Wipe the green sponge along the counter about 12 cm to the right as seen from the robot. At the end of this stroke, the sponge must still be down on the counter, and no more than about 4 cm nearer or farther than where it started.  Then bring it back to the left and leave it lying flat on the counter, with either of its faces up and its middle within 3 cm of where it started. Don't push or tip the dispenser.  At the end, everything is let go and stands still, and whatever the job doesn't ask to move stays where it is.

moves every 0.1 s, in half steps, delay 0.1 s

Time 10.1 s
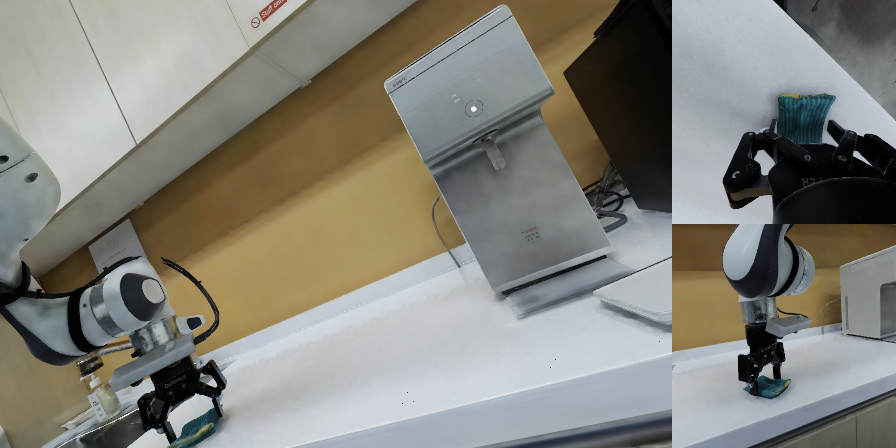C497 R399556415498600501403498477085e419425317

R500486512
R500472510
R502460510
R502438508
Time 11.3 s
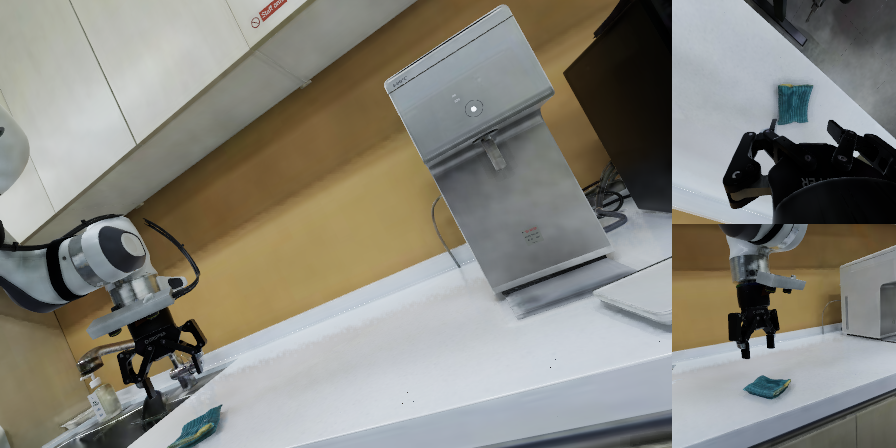C497 R398532416497600500403498477085e421420308

R508494504
R508496504
R508496506
R506496506
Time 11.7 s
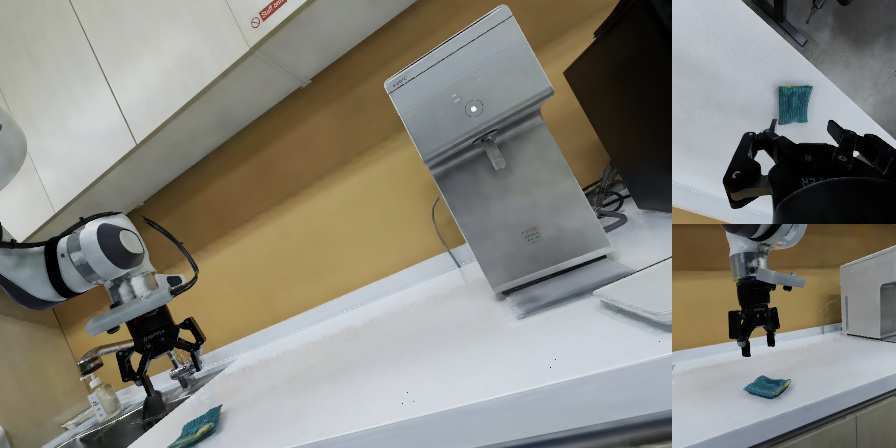C497 R398532416498600500403498477085e421419307

R504496506
R502498506
R500500504
R500502504
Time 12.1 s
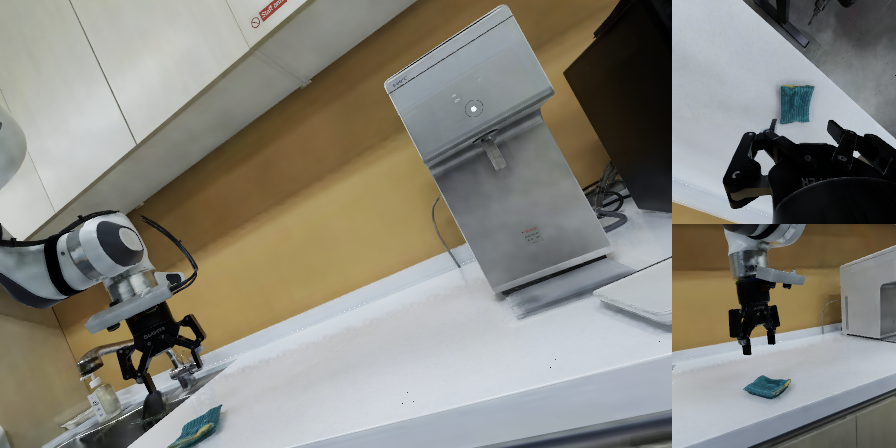C497 R399531416500600500403500476085e421420307

R500504502
R500504502
hold
hold
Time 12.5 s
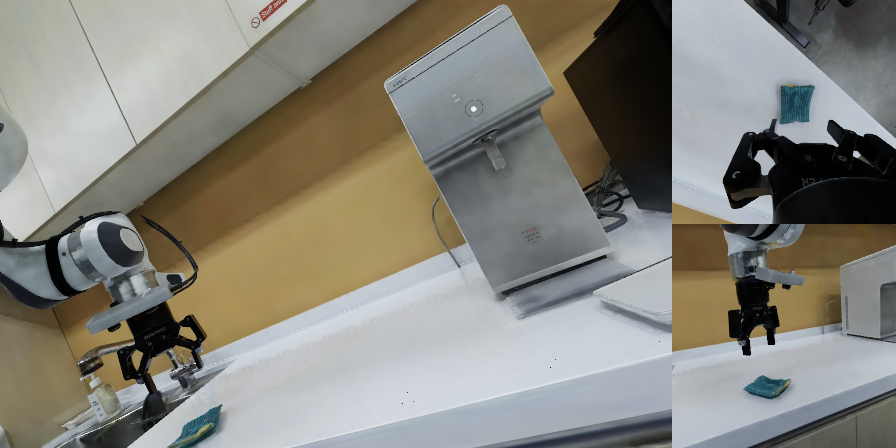C497 R399531416500600500403500476085e421420308

hold
hold
hold
hold
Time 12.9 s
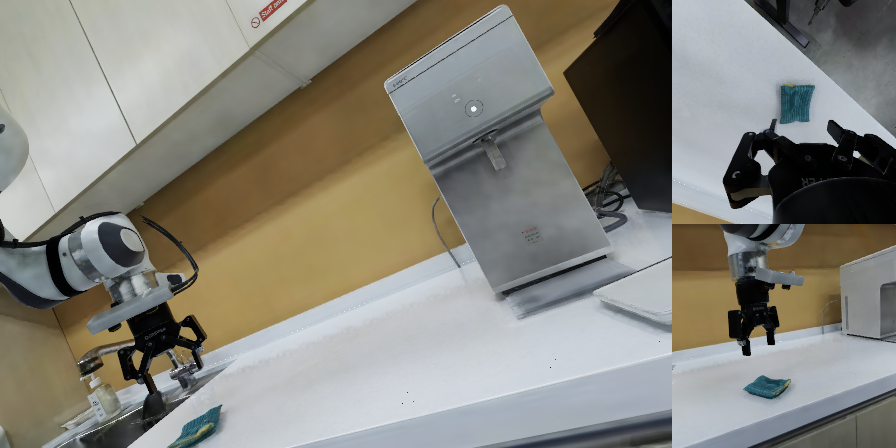C497 R399531417500600500403500476085e421420308

hold
hold
hold
hold
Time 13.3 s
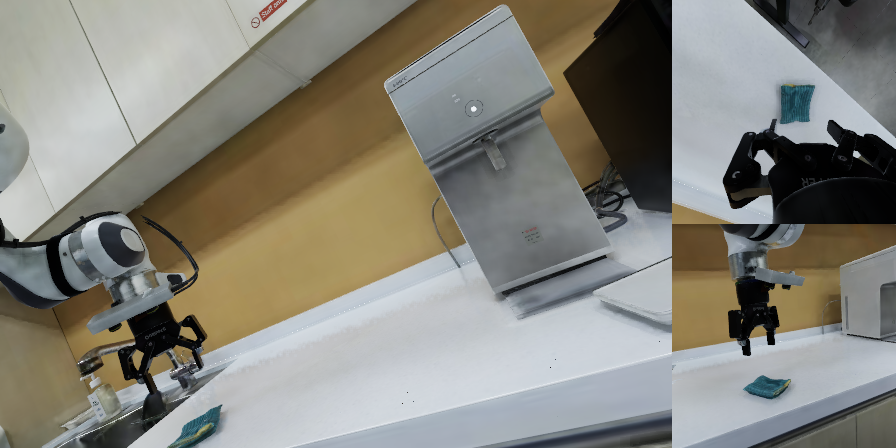C497 R399531417500600500403500476085e421420308

hold
hold
hold
hold
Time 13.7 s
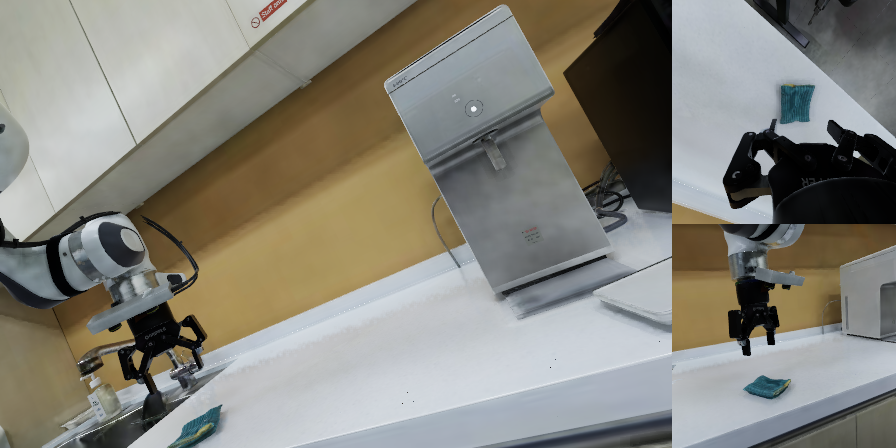C497 R399531417500600500403500476085e421420308

done
